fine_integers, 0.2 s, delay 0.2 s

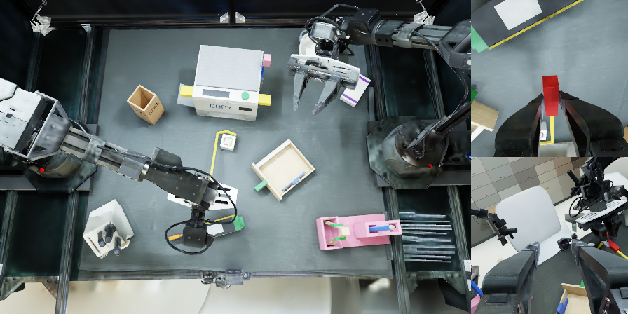R 32 -153 265, -89 45 8, 41 86 -30, 34. L -113 62 81, 9 1 -100, 12 99 2, 15. Camera -236 -4 906, 25 0 -97, -1 -100 0
3247,-15302,26459,-5642,-13789,-1296,3373,-11332,6249,8144,1916,30493,204,1460

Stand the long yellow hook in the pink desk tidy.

3263,-15298,26466,-5653,-13798,-1288,3308,-13054,3966,13206,2045,28665,-1476,0
